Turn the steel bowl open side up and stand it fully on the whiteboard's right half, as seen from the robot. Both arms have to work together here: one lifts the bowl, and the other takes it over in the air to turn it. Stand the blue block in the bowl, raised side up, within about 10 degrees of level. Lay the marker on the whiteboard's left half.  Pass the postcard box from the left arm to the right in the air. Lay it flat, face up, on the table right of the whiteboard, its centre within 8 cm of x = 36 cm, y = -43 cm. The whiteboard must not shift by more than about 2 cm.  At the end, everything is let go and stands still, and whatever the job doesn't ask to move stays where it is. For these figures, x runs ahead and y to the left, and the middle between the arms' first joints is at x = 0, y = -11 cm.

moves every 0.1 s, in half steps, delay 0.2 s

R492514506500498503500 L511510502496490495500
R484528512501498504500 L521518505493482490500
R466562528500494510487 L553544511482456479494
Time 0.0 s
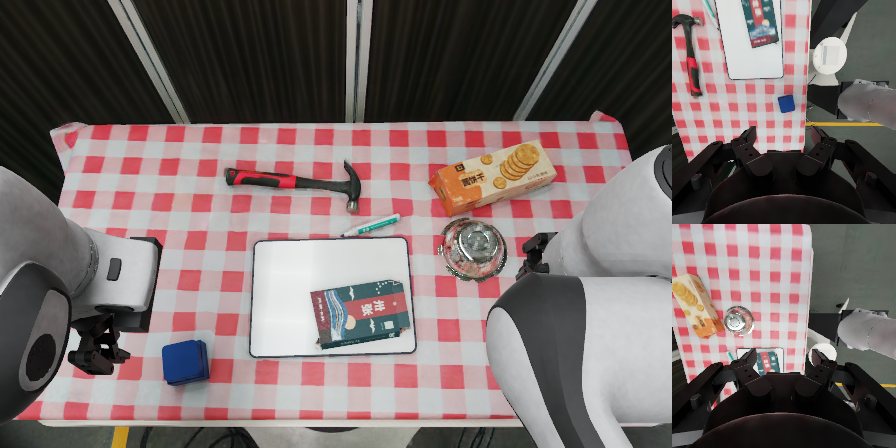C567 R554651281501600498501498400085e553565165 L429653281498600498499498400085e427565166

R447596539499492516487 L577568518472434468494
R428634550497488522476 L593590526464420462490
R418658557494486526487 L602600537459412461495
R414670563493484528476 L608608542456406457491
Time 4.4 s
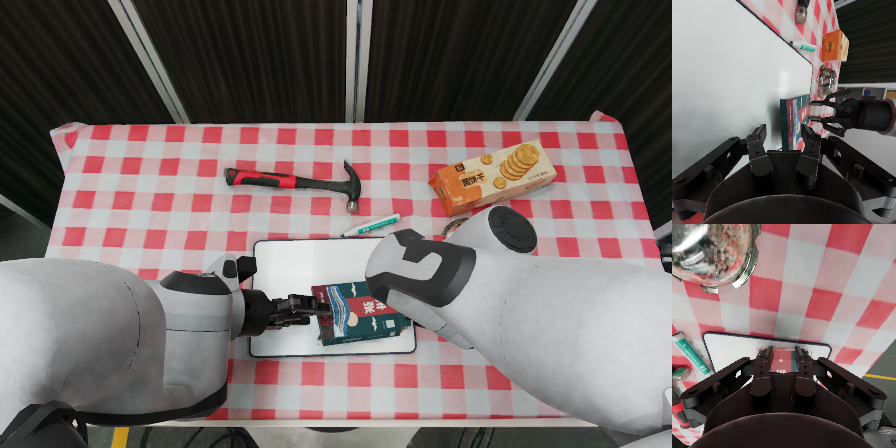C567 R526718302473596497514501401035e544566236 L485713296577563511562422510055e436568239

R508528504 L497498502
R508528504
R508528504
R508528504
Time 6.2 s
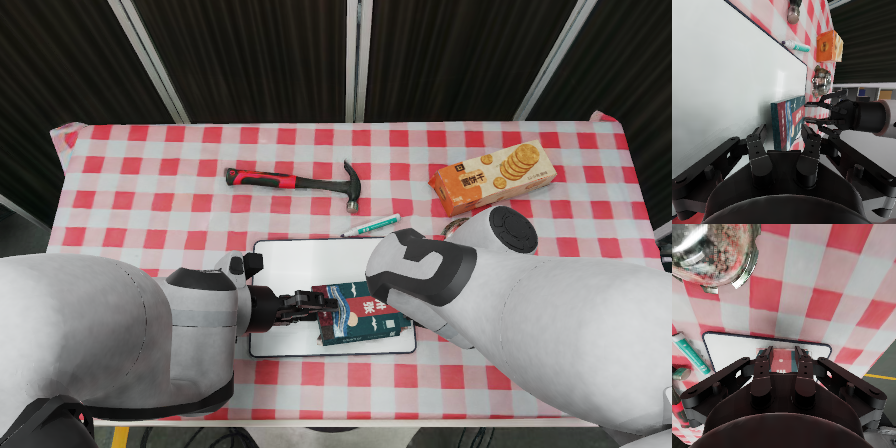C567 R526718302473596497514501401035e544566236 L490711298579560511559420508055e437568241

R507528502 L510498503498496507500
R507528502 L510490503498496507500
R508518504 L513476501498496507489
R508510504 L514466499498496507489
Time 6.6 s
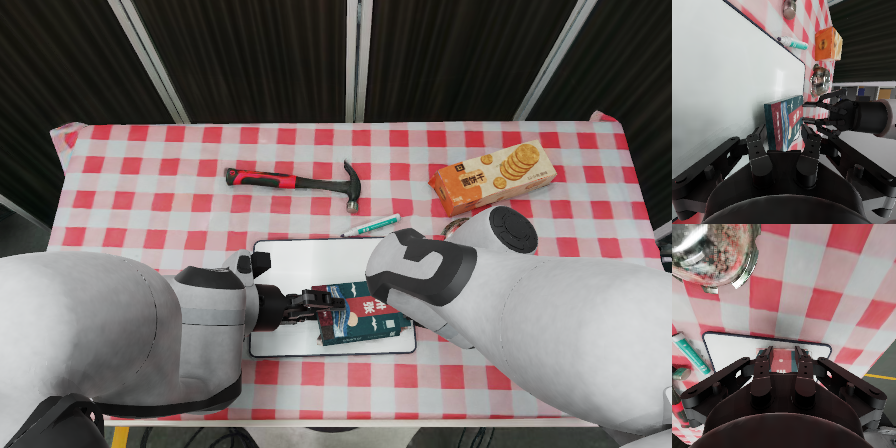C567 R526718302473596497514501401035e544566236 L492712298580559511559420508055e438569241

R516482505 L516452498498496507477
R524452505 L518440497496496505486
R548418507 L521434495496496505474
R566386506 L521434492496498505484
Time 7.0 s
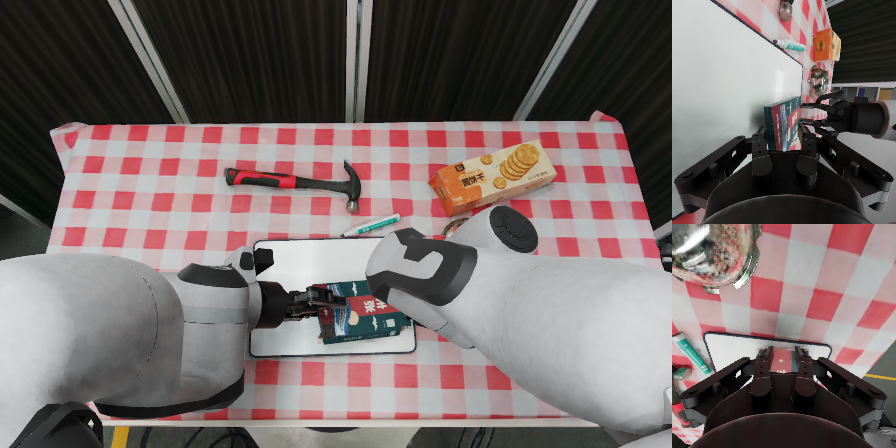C567 R527717303474596497515501401035e545565234 L494709300580560511559420508034e438568239

R571362510482512509500 L518444487498498507468
R570354511469520518500 L514452482496498508481
R545366517446530527505 L510462480496500508482
R523384525430536534505 L506470478496500508489
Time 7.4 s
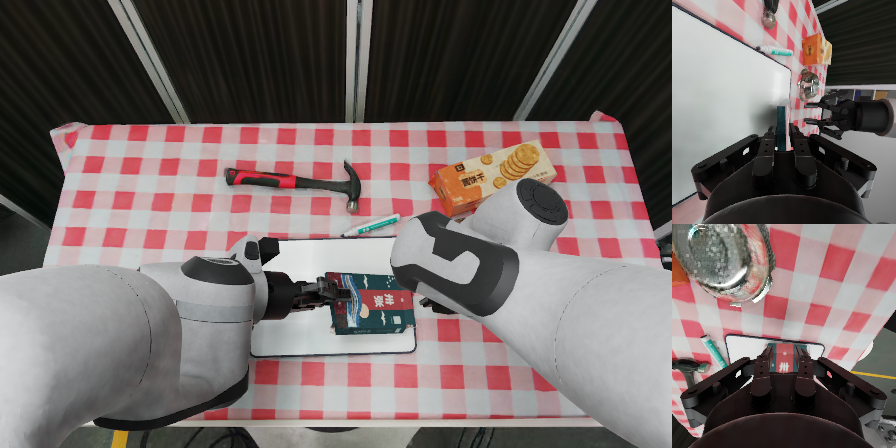C567 R534703306470595492513496401035e549563229 L497702302580559512558419508011e438566235

R504408532417540536508 L501468477496500508493
R492426540410542536500 L499462478495500506493
R485442548407542539506 L499444486501514502493
R485448551405540540500 L502428493508530497493
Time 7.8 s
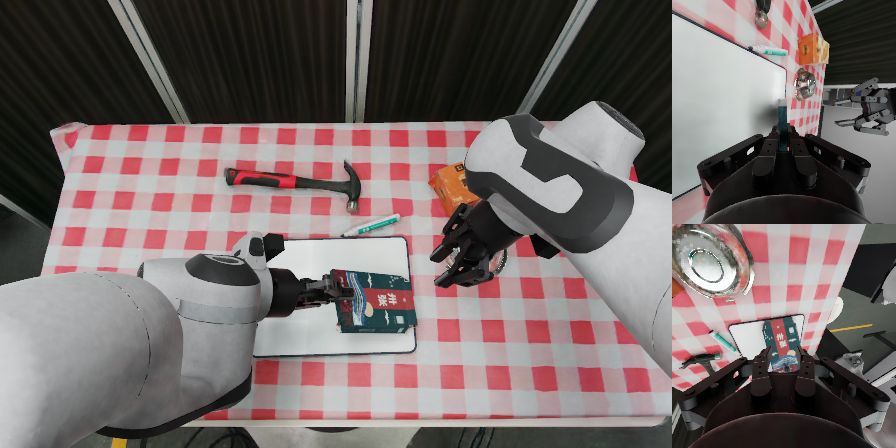C567 R534682309446579470498463407043e554564232 L498700302580559511559419507007e438564232

R495462541424532531500 L508420507516552488493
R505472531442522523500 L511422525521566482493
R511480515463512510500 L510432537526578478493
R510478503477506502500 L513448545529586476493
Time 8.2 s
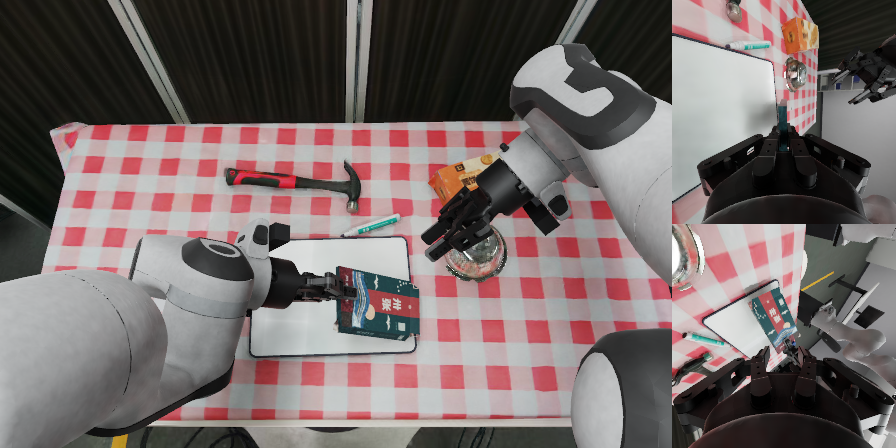C567 R530677315426551456495430428046e557573248 L500691301583555496555417488007e436564232

R508476497486504498500 L518464549531590475493
R507474492489502495500 L523476552531592475493
R509476491489502495500 L526480553529592476493
R509478489490502497500 L526478553528590477493
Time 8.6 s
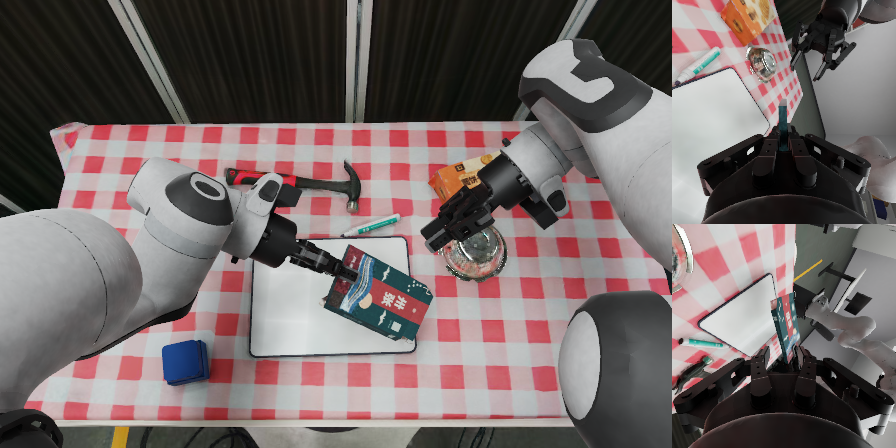C567 R530677317424546455495426433046e558577253 L500682305582548470534416458007e435568239

R510482490493500498500 L525480544521570482493
R510488490 L522482536515552487493
R511492492 L514486522510530493493
R510498493 L508486511505516496493
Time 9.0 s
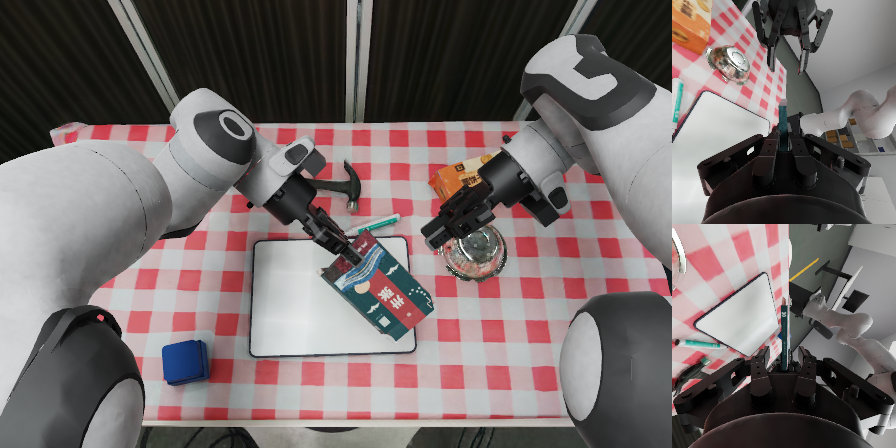C567 R530674317424545454494424436046e558577253 L503680312569545443500422438007e437578254

R507502492 L505484504503508500493
R504504492 L503482498503506500493
R501504494 L502482496
R499504496 L503482498
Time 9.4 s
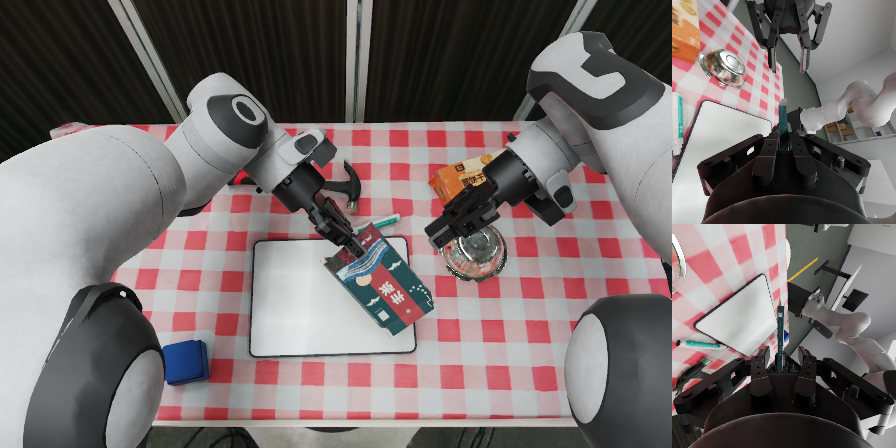C567 R531674316424545453494424436046e558577252 L504681314567544440495423437007e438582258

R498502497 L503482498
L503486498
L500490497
L499494496
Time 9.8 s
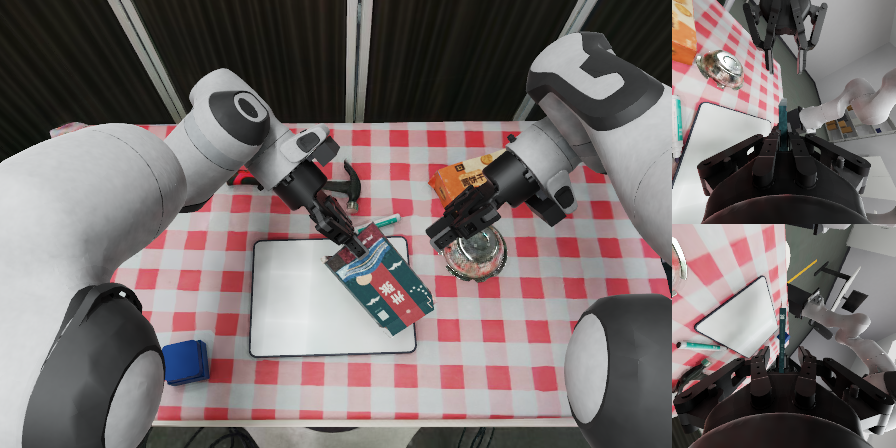C567 R532674316424545453494423436046e558577252 L504679314565545439493423436007e438582258

L498496497
L499498496
L499500496
L499500496
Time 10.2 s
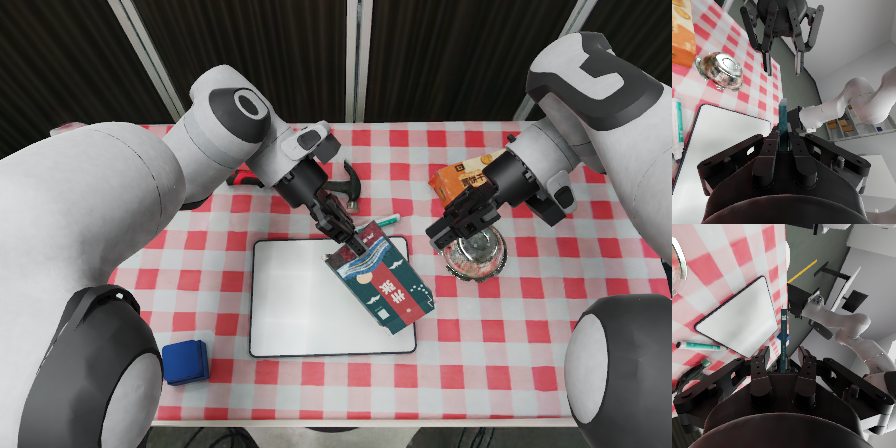C567 R532674316424545453494423436046e558577252 L504678314565545439493424436007e438582258

L499500496
L499500496
L499500496
hold
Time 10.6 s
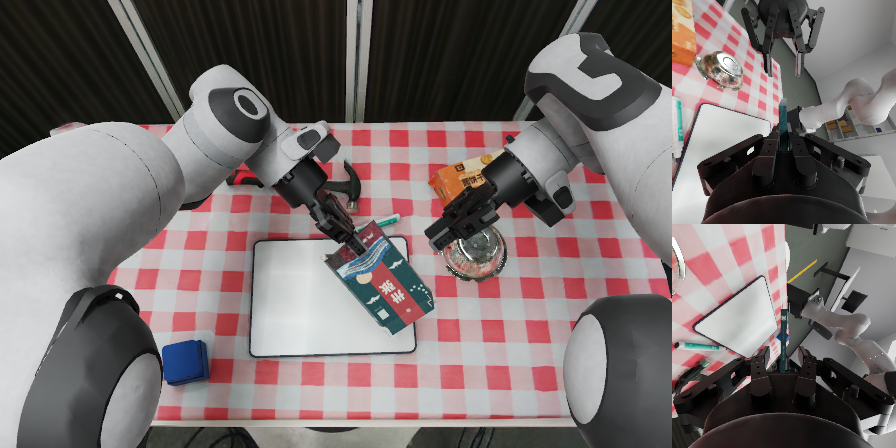C567 R531674316424545453494423436046e558577252 L504678314565545439494423436007e437582258

hold
hold
hold
hold
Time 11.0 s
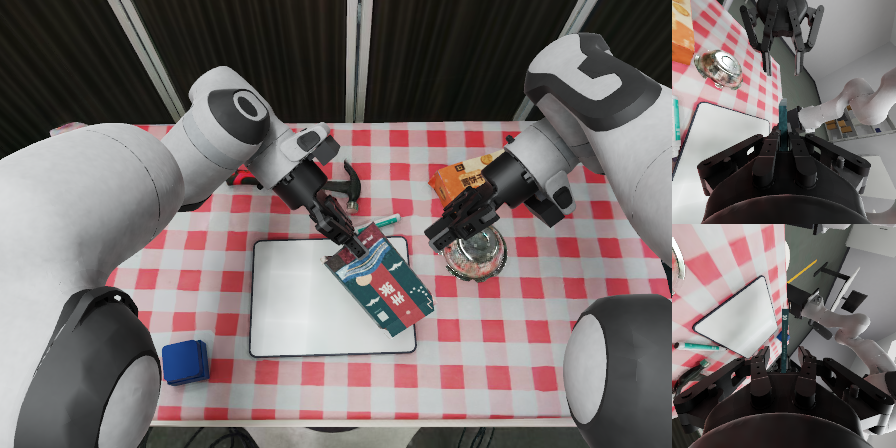C567 R531674316424545453494423436046e558576252 L504678313565545439494423436007e437581257

hold
R494506495
R486512491
R465524476
R446536467
R433540460
R428540459
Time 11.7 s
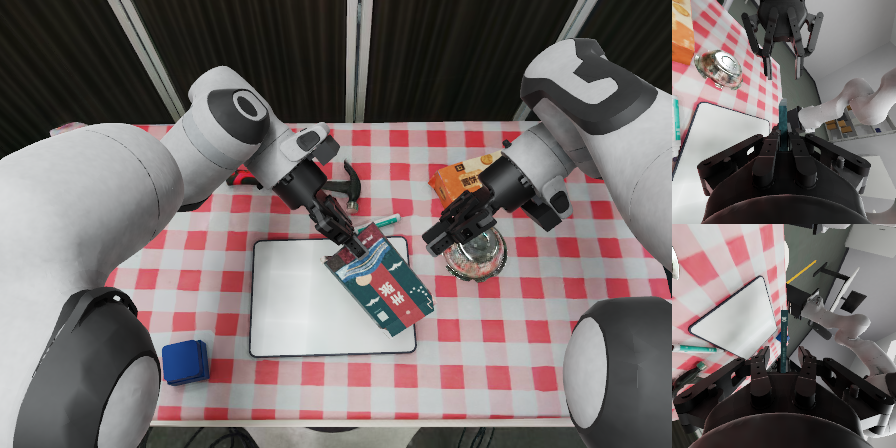C567 R529676313425545452495423436046e557576251 L504678313565545439494423436007e437581257

R439530468
R452520478501508502500
R471508494502508503460
R484500505502510503460
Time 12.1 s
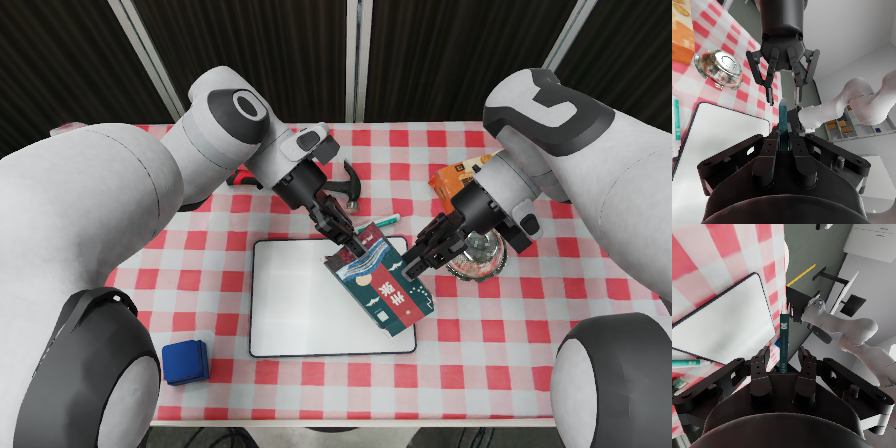C567 R521682306427546450495423437046e555574250 L504678313565545439494423436007e437581257

R489498513502510503460
R490498517502508503472
R491496514501508504488
R489492513502508506492
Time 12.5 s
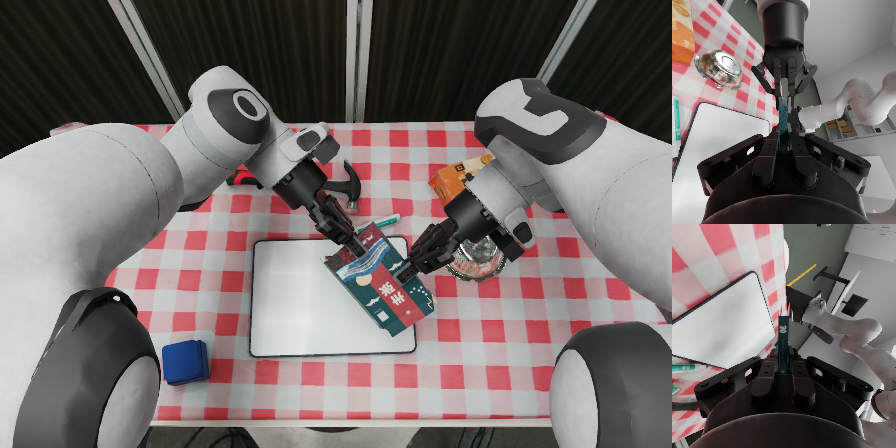C567 R519683305427547451494423436008e554574249 L504678313565545439494423436007e437581257

R489492513502506506492 L501502502500500500531
R491492511501506504492 L503502500500500500531
R493492510 L496496508500500500531
R498496504 L487492517500500500521
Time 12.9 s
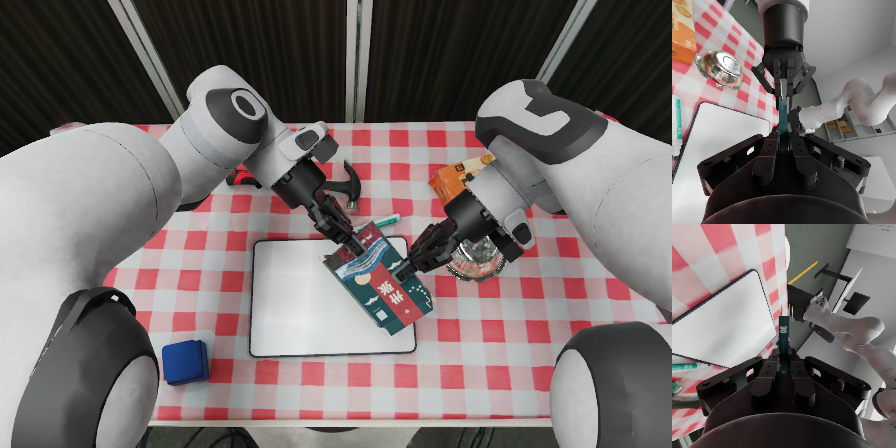C567 R518683306425546453493423436008e554573249 L504678313565545439494423436017e437581257

R520502493496506498492 L472486536505500506508
R536506488492512496492 L459480555511500512500
R578514475480532493492 L468502568526500533500
R616518465471550487492 L485526571541500549500
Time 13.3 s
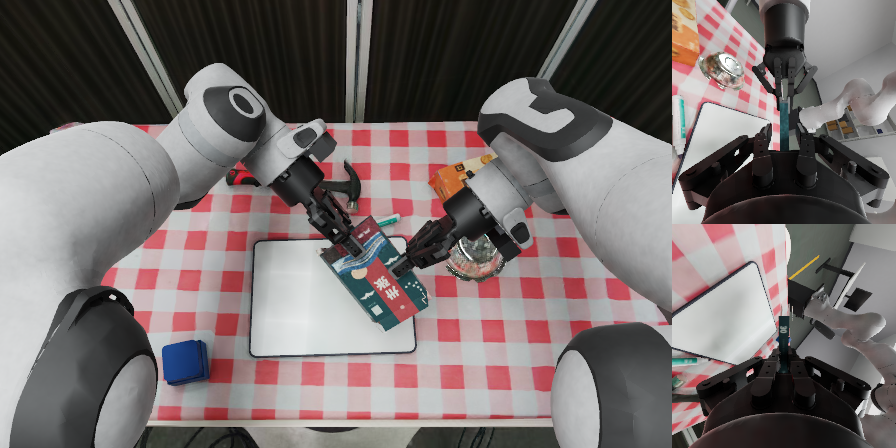C567 R518683306423545455493423436008e555573248 L502677316565547441496424435038e437581257

R649522453461568484492 L514552564554500564500
R667524447456576480492 L537564550559500571500
R675532441454578481492 L547572540563500573500
R675540441454576481492 L542578531564500574500
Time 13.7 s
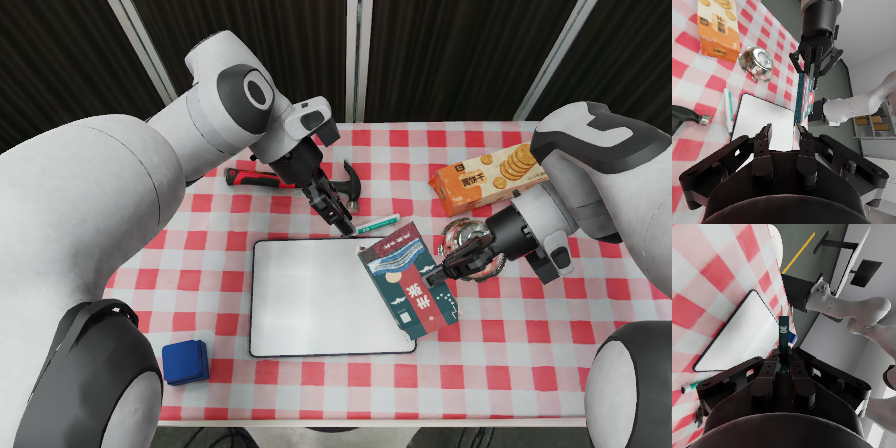C567 R534686302416544467476417450008e560572246 L500683327552572454513440421038e440579254

R663552445461566484492 L539580536561498570500
R654562449464558484492 L537582544557498567500
R620572461469544488492 L543576558541498549500
R594584473474532492492 L550574572528498534500
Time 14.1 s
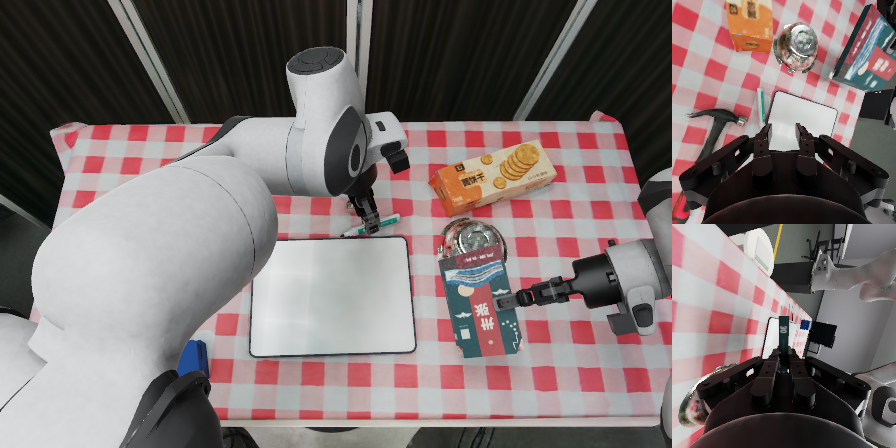C567 R565692292412547494454413483008e569571241 L510695334514598488531484406038e453578248

R555582487479518495492 L542562574514500519500
R526576496483508497492 L531552576509500513500
R512556503488500497492 L515536561506500508500
R509536509492498496492 L505522544503498508500
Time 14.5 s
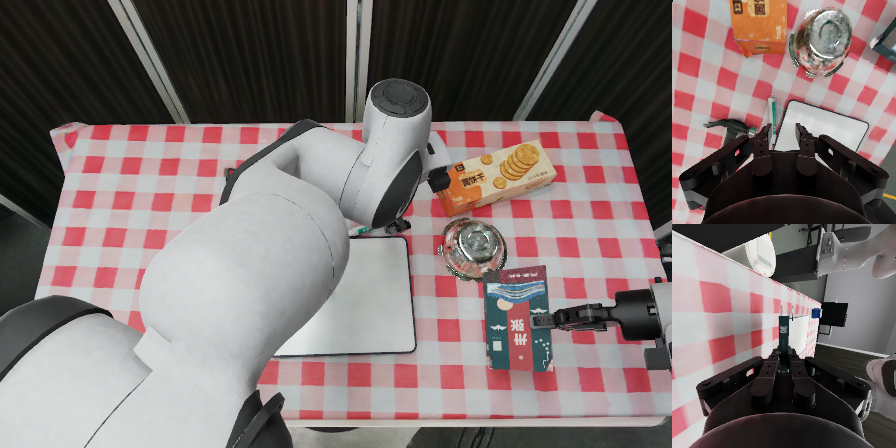C567 R576701288413549504451413498008e574573243 L518703339503600498532497405038e462583249

R511522512495496496492 L500510527502498506500
R511516512495496496492 L497504520502500506500
R510514510495496496492 L496504515500500507500
R509514509495496496492 L495506514500500507500
